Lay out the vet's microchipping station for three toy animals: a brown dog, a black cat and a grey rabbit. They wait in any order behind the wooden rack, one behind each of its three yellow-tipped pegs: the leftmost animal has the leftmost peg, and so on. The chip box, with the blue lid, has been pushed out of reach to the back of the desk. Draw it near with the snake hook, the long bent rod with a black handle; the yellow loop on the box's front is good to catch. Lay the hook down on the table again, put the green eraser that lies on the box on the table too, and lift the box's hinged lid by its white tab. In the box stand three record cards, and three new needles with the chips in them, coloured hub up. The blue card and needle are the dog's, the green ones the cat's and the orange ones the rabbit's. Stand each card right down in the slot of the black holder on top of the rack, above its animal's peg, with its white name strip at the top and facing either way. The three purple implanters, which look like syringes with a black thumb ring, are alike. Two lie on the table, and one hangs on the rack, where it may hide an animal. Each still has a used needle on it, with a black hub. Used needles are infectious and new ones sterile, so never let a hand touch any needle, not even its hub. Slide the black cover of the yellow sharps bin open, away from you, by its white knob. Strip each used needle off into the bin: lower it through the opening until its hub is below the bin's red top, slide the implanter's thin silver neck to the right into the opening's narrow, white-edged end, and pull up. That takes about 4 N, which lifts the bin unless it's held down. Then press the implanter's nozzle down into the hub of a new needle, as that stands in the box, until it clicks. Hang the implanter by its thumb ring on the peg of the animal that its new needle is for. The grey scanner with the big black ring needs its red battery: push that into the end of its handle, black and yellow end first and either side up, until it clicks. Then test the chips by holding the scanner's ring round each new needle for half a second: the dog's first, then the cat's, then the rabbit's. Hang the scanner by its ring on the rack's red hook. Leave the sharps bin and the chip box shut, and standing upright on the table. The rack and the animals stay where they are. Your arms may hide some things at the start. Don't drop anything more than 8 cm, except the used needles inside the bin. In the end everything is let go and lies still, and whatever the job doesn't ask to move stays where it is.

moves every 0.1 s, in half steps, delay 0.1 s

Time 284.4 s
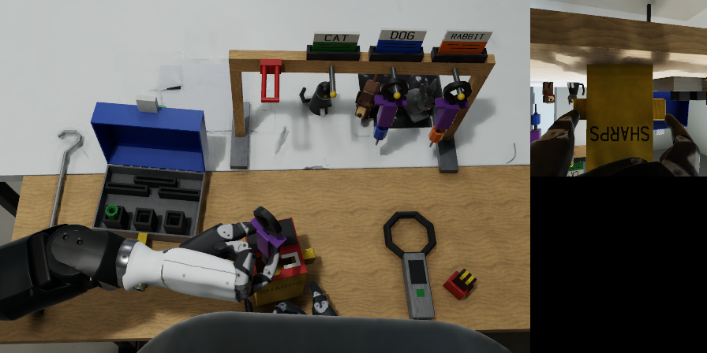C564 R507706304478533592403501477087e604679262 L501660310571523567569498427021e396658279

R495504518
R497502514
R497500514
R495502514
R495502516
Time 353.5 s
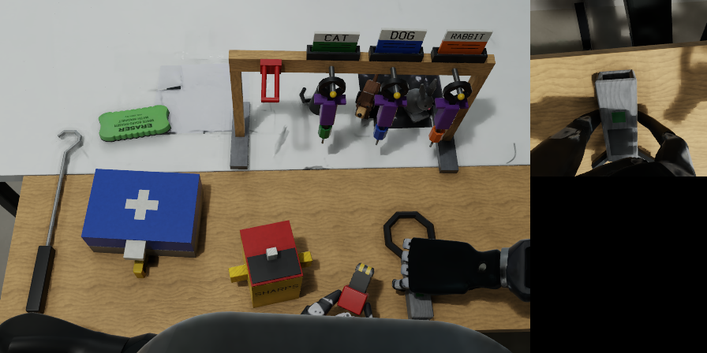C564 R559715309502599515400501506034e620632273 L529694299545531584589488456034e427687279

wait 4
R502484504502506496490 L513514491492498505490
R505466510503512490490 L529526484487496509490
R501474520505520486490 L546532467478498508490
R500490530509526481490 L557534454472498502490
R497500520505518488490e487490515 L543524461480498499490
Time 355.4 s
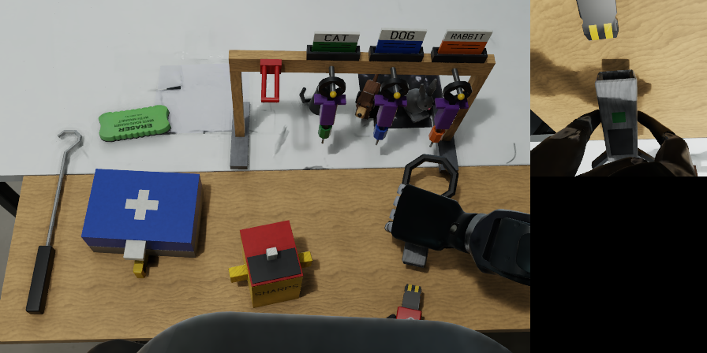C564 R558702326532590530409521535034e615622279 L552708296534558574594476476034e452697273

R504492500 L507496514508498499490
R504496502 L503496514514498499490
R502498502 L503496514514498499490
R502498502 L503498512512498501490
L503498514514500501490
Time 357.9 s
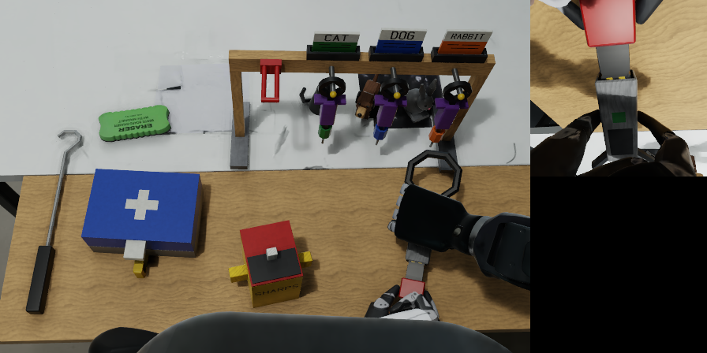C564 R559701326533589532409521536034e617622278 L554706306533549580594479474034e454694277

L503494516
L503494518
L503494518
L503492516
R498502494 L503492516
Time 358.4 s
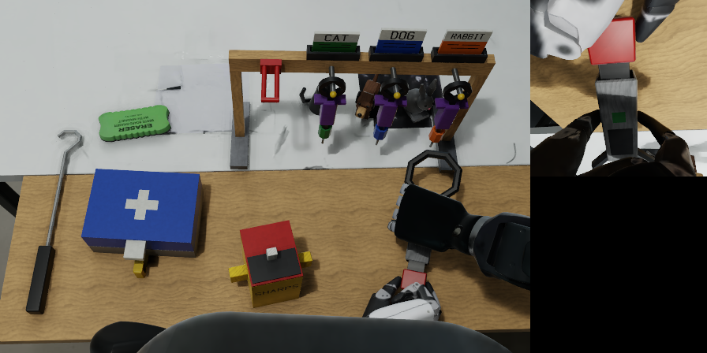C564 R559700326533589533409521536034e617622278 L554706309533549580594479474034e454693279

R497504488 L503492518
R497504486 L503492520
R495506486 L504492524
R493506486 L502490526
R491506487 L502488528
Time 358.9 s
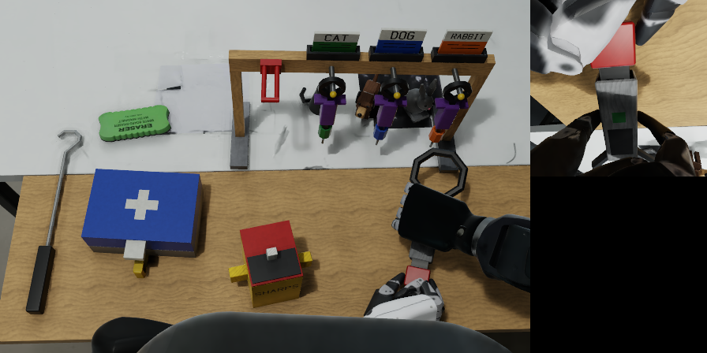C564 R561700327535587534410521538034e617623277 L556705310535550579594478472034e455692280

R489506485494496500490 L500490524
R489506483494496500490e502512498 L498490522502494498490
R487508481494496502490e502512498 L495490520502494498490
R487510481494496504490 L495492518
R487510479494496502490 L495492518
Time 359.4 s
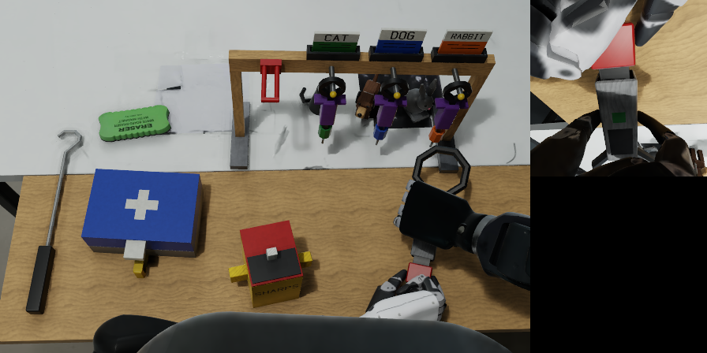C564 R561700327535587534410521539034e618623277 L556705311535550579594478472034e456692280

R487508481494496502490 L495492518
R487508483494496502490 L495492516
R487508483494496502490 L495492516
R489508483494496502490 L495492516
R489508483496496502490 L495492516
R489506489496496502490 L493494511
R489504493496496502490 L492496505
R490502497496496502490 L492498499
R492500503 L492500495
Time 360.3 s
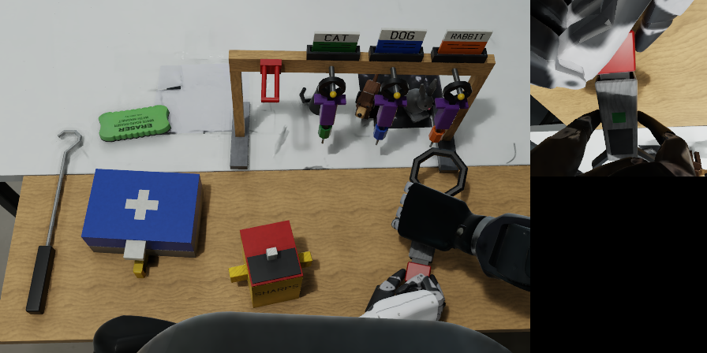C564 R560700327534588533410521537034e618623277 L556705311534550580594478473034e456692280

R494500502 L492500495
R496500504 L496500496
hold
R500498504
R502498504
R502498504
hold
L502496504
L505494510
L505494514
R500502494 L505494516
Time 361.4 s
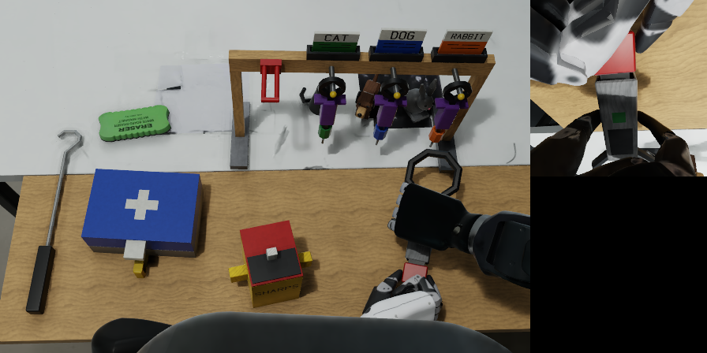C564 R559700327533588533409521536034e617623277 L555705311533549580594478474034e455692280

R501504488 L505492518
R501506482 L505492516
R496508478 L503492520
R494510474 L504492522
R492510474 L502492524
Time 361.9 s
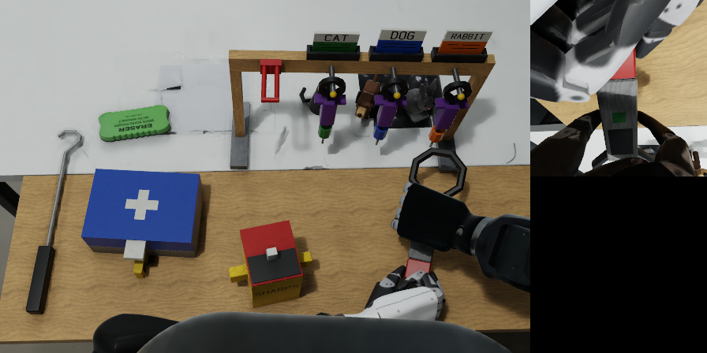C564 R560700327535587534410521538034e618623277 L556705312535549580594478472034e456692281

R490510475494498500490 L500492524
R486510475492496503490 L498492522
R484510475492496503490 L498492524
R484510477494496502490 L496492524
R484510477494496502490 L496490522
R484510475492494503490 L496490522
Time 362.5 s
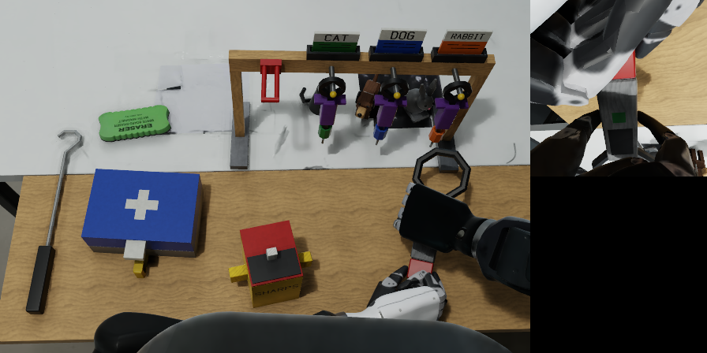C564 R561700326536587534411521540034e618623277 L557705312536550579593478471034e456691281

R484510475492494503490 L496492522
R484510475492494503490 L496492522
R485510481492494503490 L493494515500494500490
R485510485492494503490 L489496509500494500490
R485508489492496503490 L488498505
R489506493494496502490 L490500501
R492504499 L492502499
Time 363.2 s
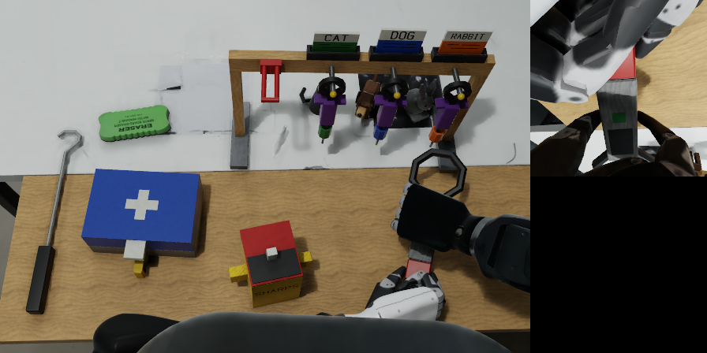C564 R560700326534588533410521537034e617623277 L556705312534550580594478473034e456692280

R496500502 L493502492
R498498506 L495504490
R500498504 L497504492
R502500504 L500502496
R502500504
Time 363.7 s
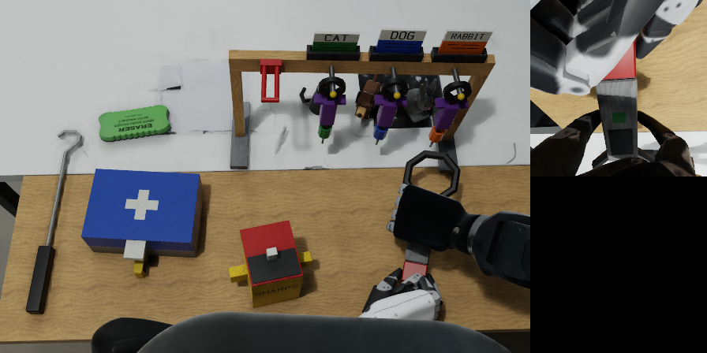C564 R558700326533589532409521535034e617623278 L555705311533549580594478475034e455692279

R502498506
R502498506
R502498504 L500502496
R502498504
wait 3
L500502498500500500525
L500502500500500500525
L500500500500500500520
L500502502500500502506
R498500498
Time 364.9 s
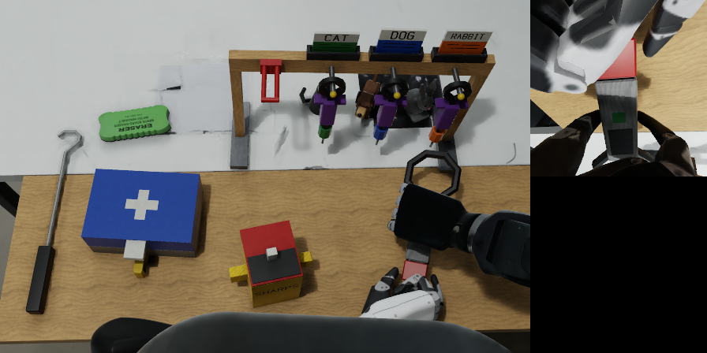C564 R559701326533589532409522535034e617623278 L554705311533549581594478475047e454692280

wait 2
L489480483498500498500
L480458465
L484464471
R479518509493506509490 L473462484491502493500
R457536521485512515490 L459454493485502489500
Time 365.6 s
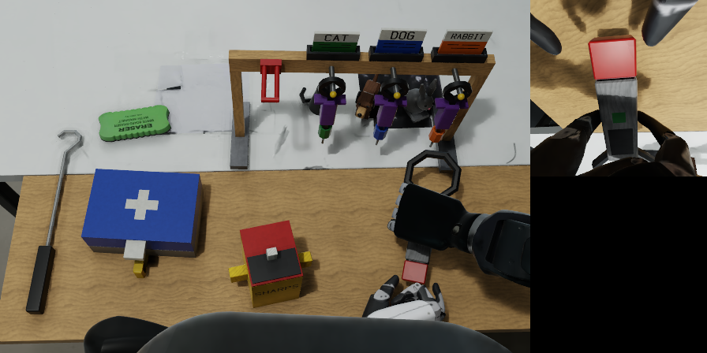C564 R558701327533590530409521537034e615625279 L552698305536551579593475474047e451692280

R455536521485510513490 L460454497487502489500
R448528524489504517490 L452462501487502489500
R440522534492504523490 L444460504483502487500
R443520540494506522490 L440458508483500485500
R445518546494504522490 L437458510483500485500
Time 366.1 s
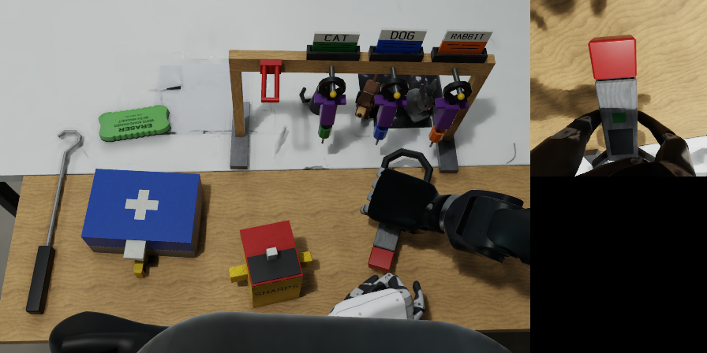C564 R546707335520596519410510542034e608632285 L541687304544557570589460476047e440690281

R449516552494502524490 L433460511483500485500
R456512559496502524490 L433462513483498485500
R472506536499502514490 L429468513483498485500
R487504513 L425470511481498485500
R494502498 L425474513483498487500
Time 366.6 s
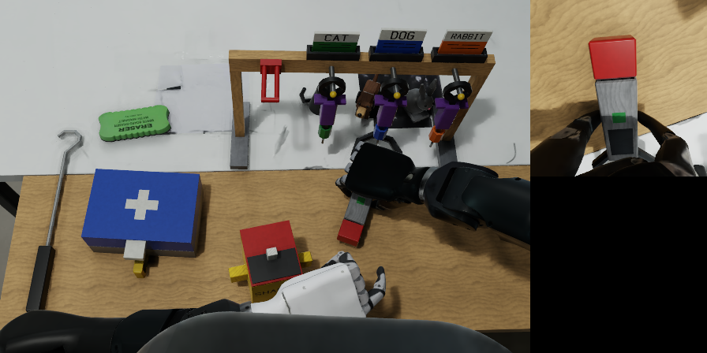C564 R538710344506598516409499542034e601638289 L527678305553561558582445483047e425686279

L423476513483496487500
L419478514481496485500e425486461
L421478514483494487500e429488455
L418486510483494487500
L420490506481496485500
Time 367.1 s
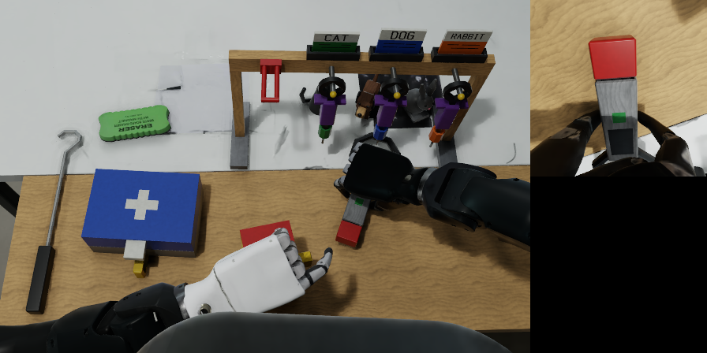C564 R538710344506599516409499542034e601639289 L511671307562561549573432493047e409682272

L420490510481494487500
L416494510481492487500
L414492508481492485500e437482434
L420498508483492489500e447486435
L424504501481492489500
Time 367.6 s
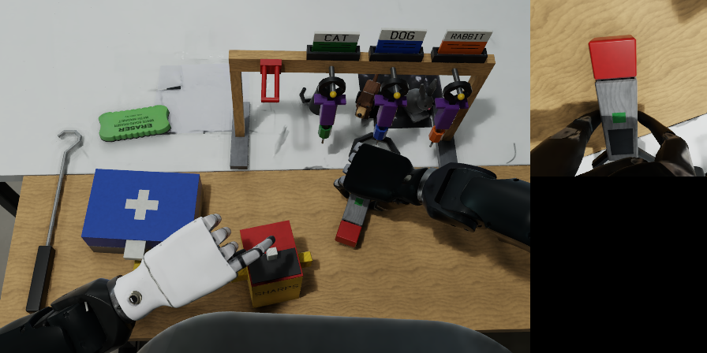C564 R538710344506599516409499542034e601639289 L493666308569558542562422506047e395676261

Re496488504 L430508497481492487500
Re494488506 L434506499483492489500
L454508499488494495500
L462508499490494495500
L468504496491494493500e486496465
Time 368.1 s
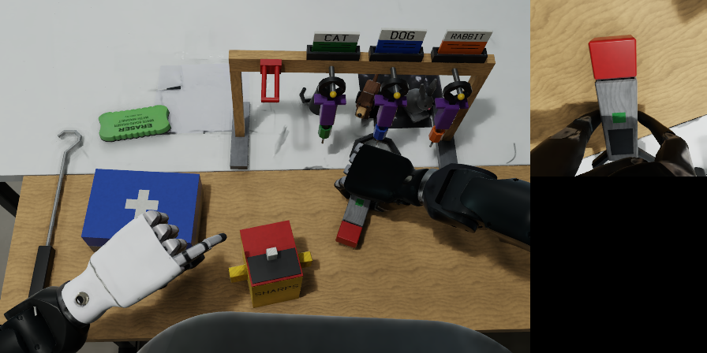C564 R538710344506599516409499542034e601638290 L482666307574556538553417518047e387672251

L470504496492494495500e488498465
L476506494492496495500
L479504493494498494500
L480504495494498496500
L480504497494498496500
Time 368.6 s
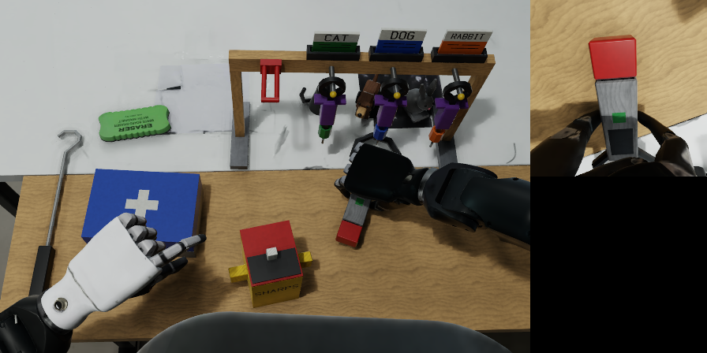C564 R538710344506599516409499542034e601637290 L476666307575554537548416524047e384671245

L482502497494498496500
L484502497
L490502499
Re496490504 L496502498
Re496490504
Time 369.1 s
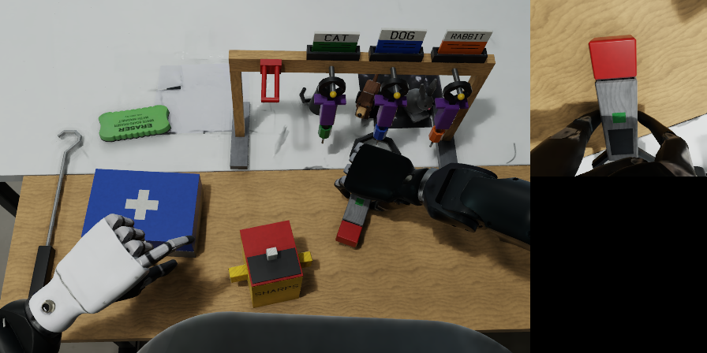C564 R538710344505599516410498543034e601637290 L474667306576554536547416527047e383669243

hold
hold
hold
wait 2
R498478504
R496456506498502502490
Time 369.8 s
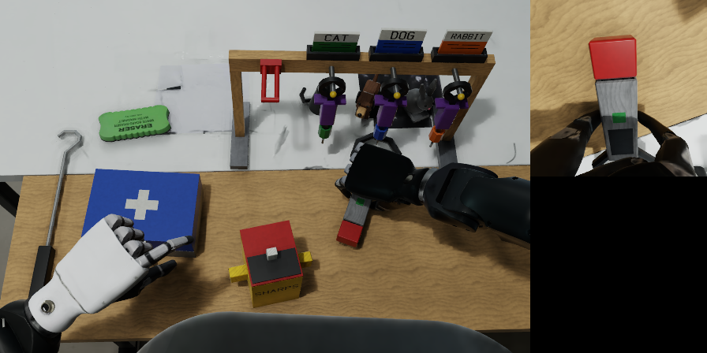C564 R538710344506599516409499542034e601635290 L473667306576554536547416527047e383669243

R497440508
R503438508
R502460504
R502482502
hold
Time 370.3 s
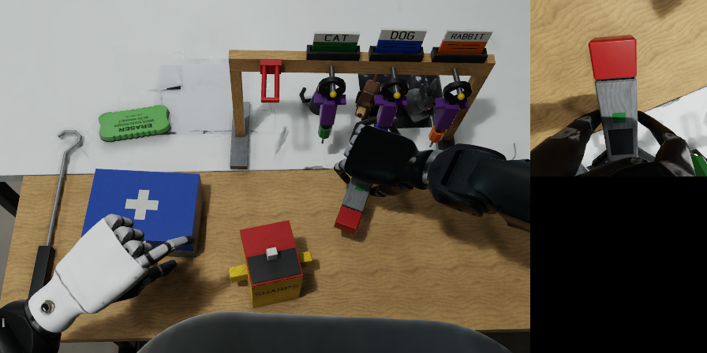C564 R537699345505599516410497543034e601629290 L473667306576554536547416527047e383669243

R504502498
R504502498
R504502498
hold
hold
hold
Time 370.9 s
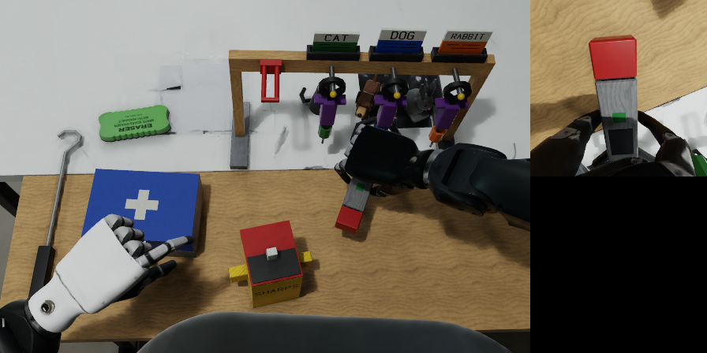C564 R537699345505599516410498543034e601631290 L473667306576554536547416527047e383669243

hold
R502530498
R502560496
R504580494
R469554490498490498490
R437522494500482500490
R430496503502482502490
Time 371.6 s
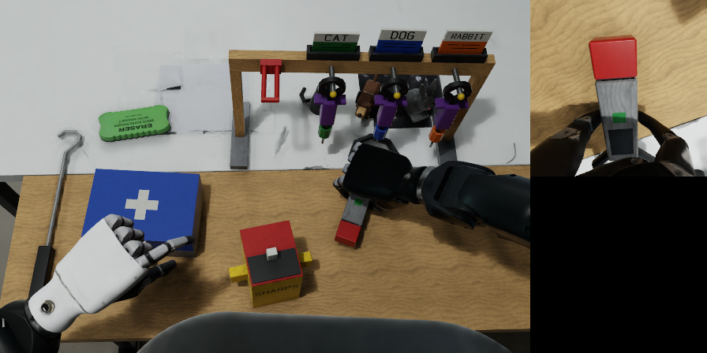C564 R535711344506599514408500539034e597636292 L473667306576554536547416527047e383669243

R426492503502480502490
R428496503502480500490
R436496504502484500490
R460474501502490502490
R484454501
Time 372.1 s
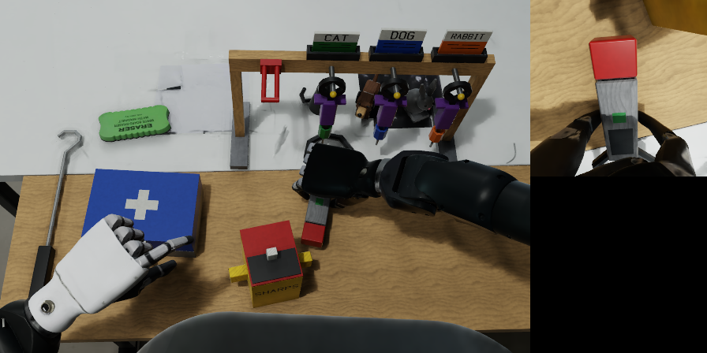C564 R520710343503599515403499526034e589636296 L473667306576554536547416527047e383669243

R498440504
R501438508
R498460506e500464502
R496480504e496478502
R498496502
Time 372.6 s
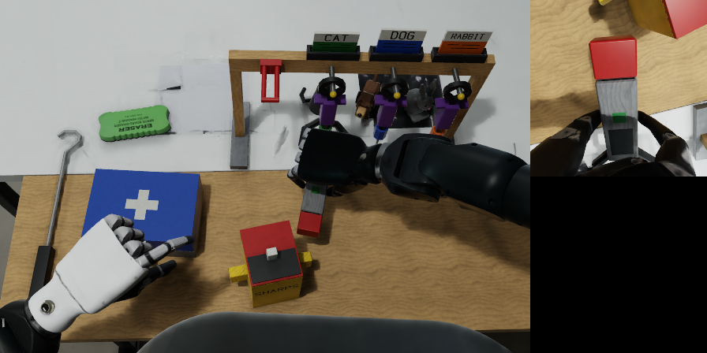C564 R520699344502599515403498526034e589630297 L473667306576554536547416527047e383669243

hold
hold
hold
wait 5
R500528500
R498558500
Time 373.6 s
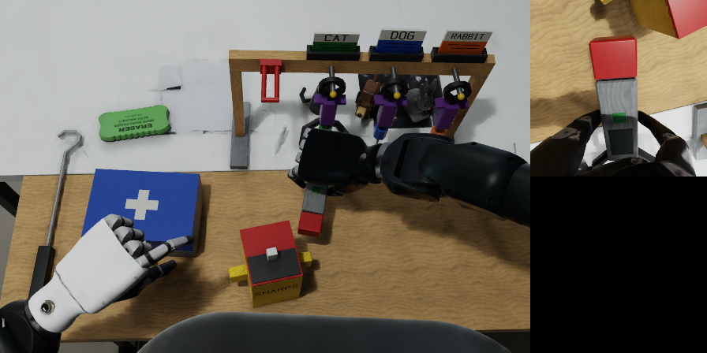C564 R520700345502599517403497526034e589631297 L473667306576554536547416527047e383669243

R500580496
R529558490496510498490
R560526492496518498490
R582504496498522500490
R564502502500518500490
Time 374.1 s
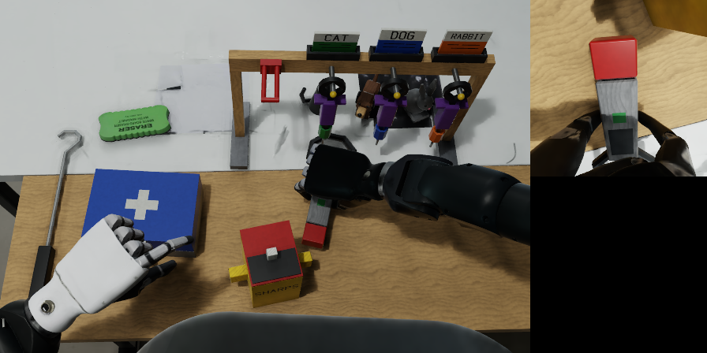C564 R527709344503599516406497534034e592636295 L473667306576554536547416527047e383669243

R562504498500518498490
R566504495498518500490
R578504493496520500490
R564504500498518498490
R560504498500516498490
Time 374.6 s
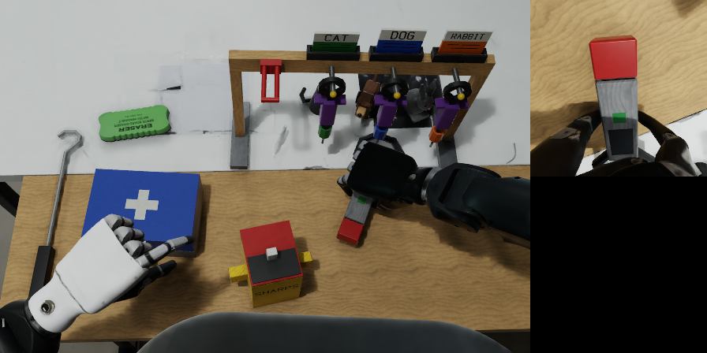C564 R543710345506599516412498548034e602634289 L473667306576554536547416527047e383669243

R564502496498518500490
R570502495498520500490
R560504500500516500490
R530482498500508500490
R508458497
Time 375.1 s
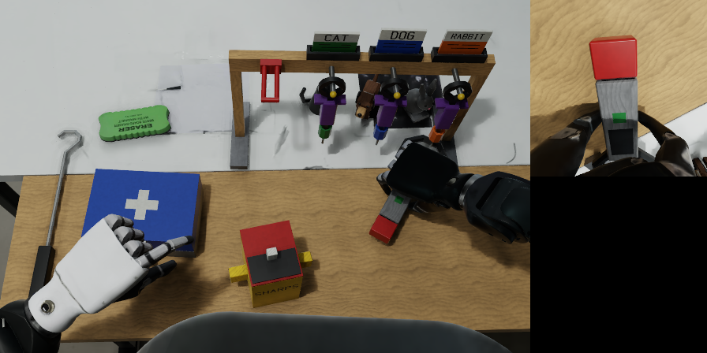C564 R555709344508599514419498558034e609632284 L473667306576554536547416527047e383669243

R498442500
R500438504
R502462504
R500484502
Re504506496
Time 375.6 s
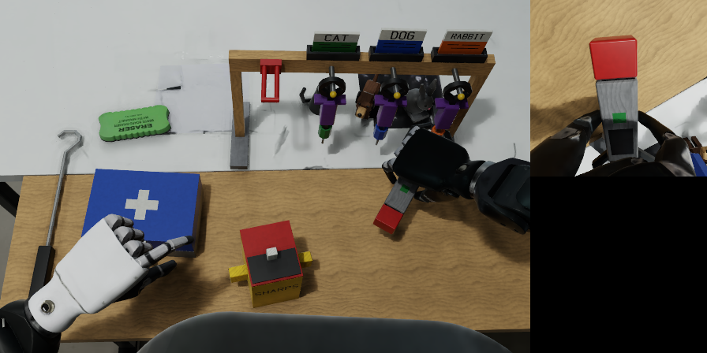C564 R554699345508599515419497558034e611627283 L473667306576554536547416527047e383669243

R502502496
R502502496
R502504496
R502502498
hold
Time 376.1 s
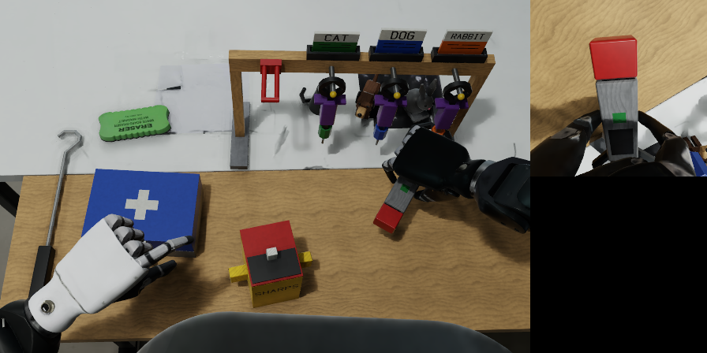C564 R554699344508599515419498558034e612627283 L473667306576554536547416527048e383669243

hold
hold
hold
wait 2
R500530498
R500560498500498500490
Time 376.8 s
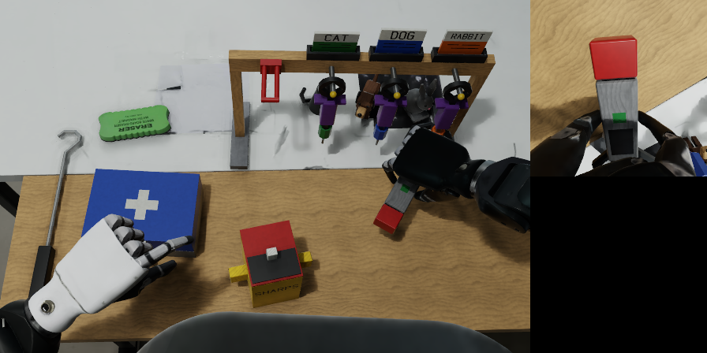C564 R555700344508599515419498558034e611629283 L473667306576554536547416527048e383669243

R502580494
R480554467502488502490
R462526444508478505490
R462504450511480507490
R469496454516482505490
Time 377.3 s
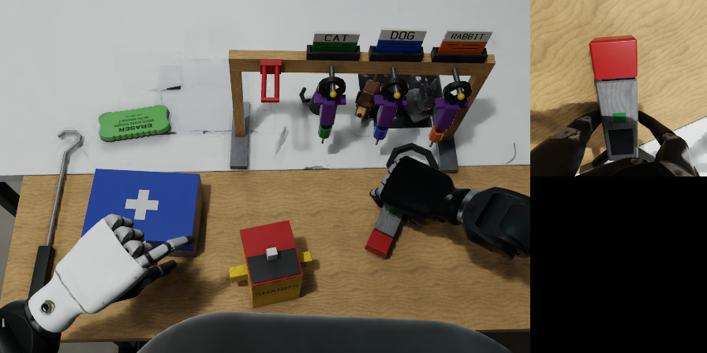C564 R549710337503598520412493547034e612636282 L473667306576554536547416527048e383669243

R468490450522478504490
R462482444526476504490
R467478452528480502490e522520474
R470474466530484502490e520526473
R474474474532488502490
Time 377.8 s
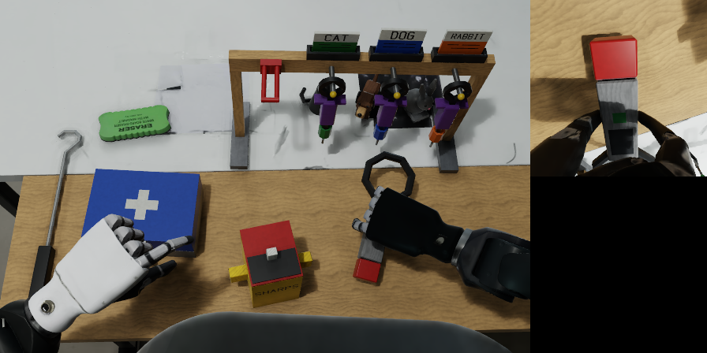C564 R541705327497589545405483527034e615638278 L473667306576554536547416527048e383669243

R475476482532490500490
R473476486532490500490
R472474496534490498490e505542482
R474474500534492498490e504550478
R474476506532494500490
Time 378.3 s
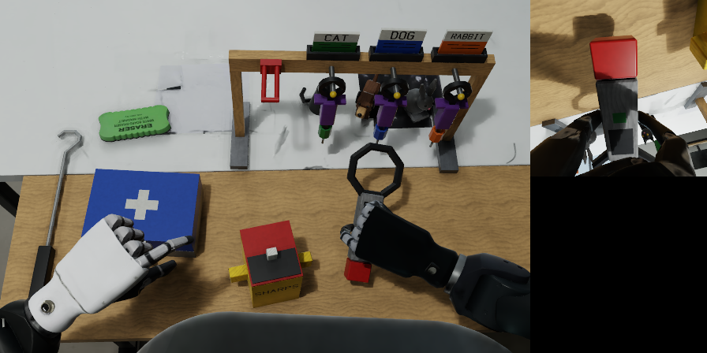C564 R536697326494571570403480512034e617644274 L473667306576554536547416527048e383669243

R473478510532494498490
R467470520536494496490e486540497
R463468523536494496490e484548495
R460470525534494498490
R458472527534492496490
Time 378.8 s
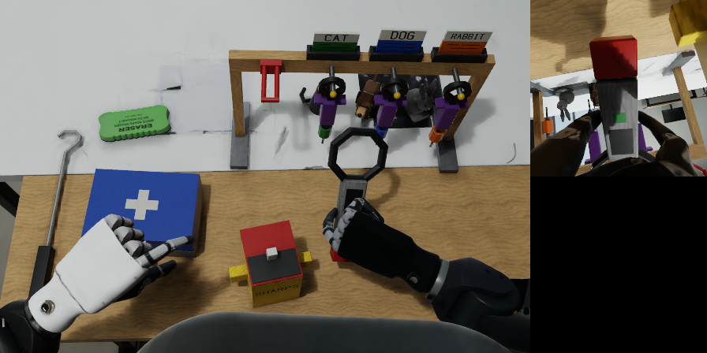C564 R529690331493547588401483500034e614653274 L473667306576554536547416527048e383669243

R448468534536490496490
R441460540536490498490e459546513
R458474527522494500490e472550498
R457482523516496503490
R450488524518492499490
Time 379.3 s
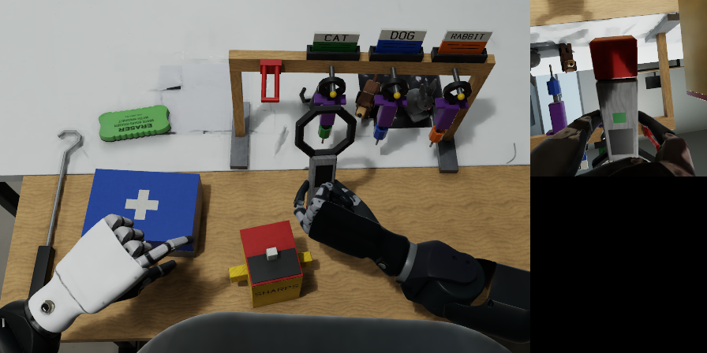C564 R520684338489524596401488491034e606660277 L473667306576554536547416527048e383669243

R442480530520490499490e453536515
R444478524516490501490e455540509
R455486521510496505490
R465496514508496501490
R469496510506496502490
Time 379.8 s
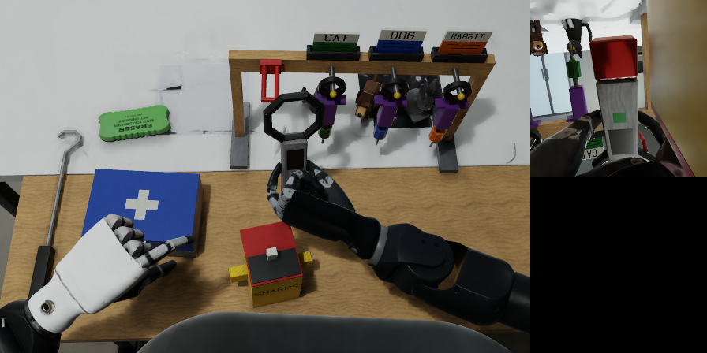C564 R509682344484512598401492485034e599666279 L473667306576554536547416527048e383669243

R474492508506496502490e476522500
R476488506506496502490e478524496
R480492505504496504490
R480498503
R482498505502498502490
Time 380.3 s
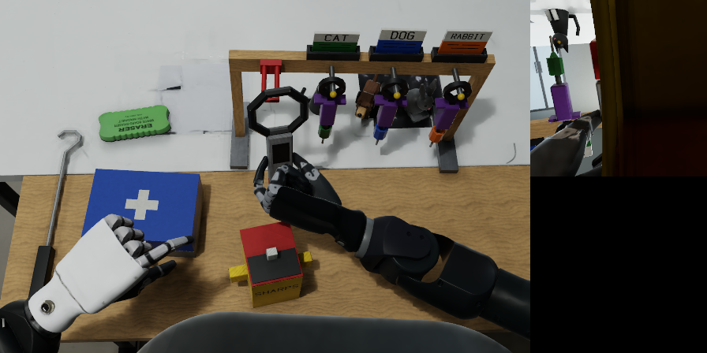C564 R505681346482509598402493482034e594670280 L473667306576554536547416527048e383669243

R482494503504498502490
R486490501e488512497
R490490499e492512497
R494496498
R494500496
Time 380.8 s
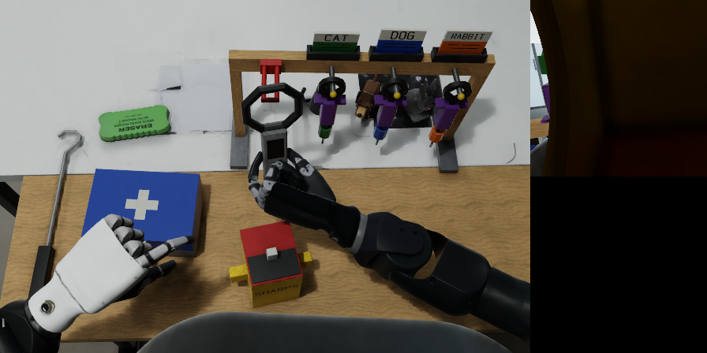C564 R504680347481507598402492482034e592671280 L473667306576554536547416527048e383669243

R494498496
R496500498
hold
hold
hold
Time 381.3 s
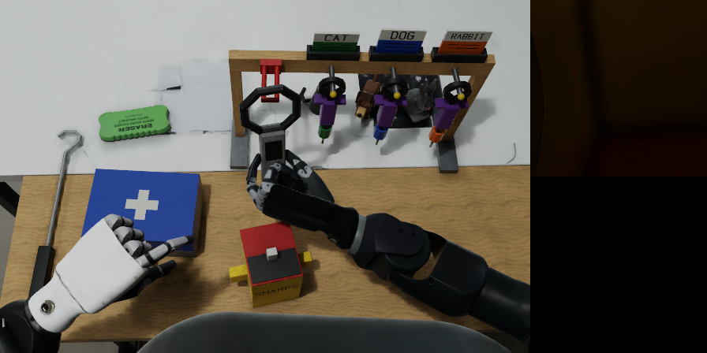C564 R503680347481507598402492481034e590672280 L473667306576554536547416527048e383669243

hold
R500504524510502501490
R497510546520506503490
R496518562518508503490
R494520557512506503490e442534498
R497510538508504501490e453532493
R498514528502504504490
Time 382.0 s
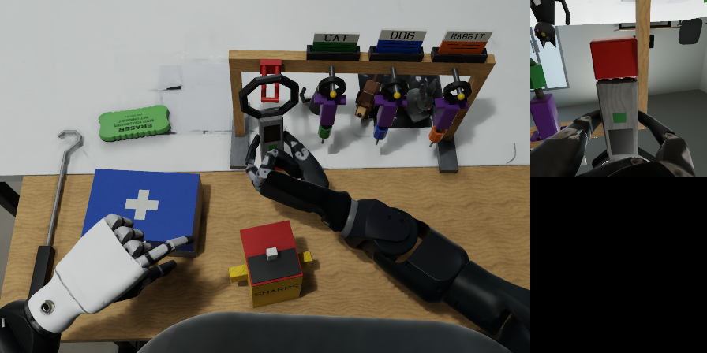C564 R502683358484493598402494483034e582676281 L473667306576554536547416527048e383669243

R500522524
R502522524502502502490
R501516514e469524488
R498512506e473526484
R498514502
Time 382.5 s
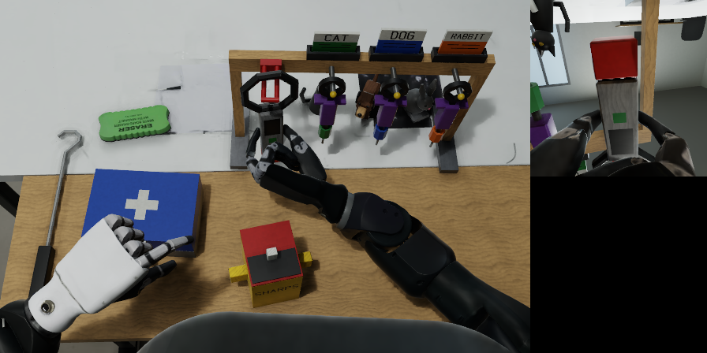C564 R502687362484491598402494483034e576680280 L473667306576554536547416527048e383669243

R500520502
R500516502
R500512502
R500508500e485514489
R500504500500500500527e489514489
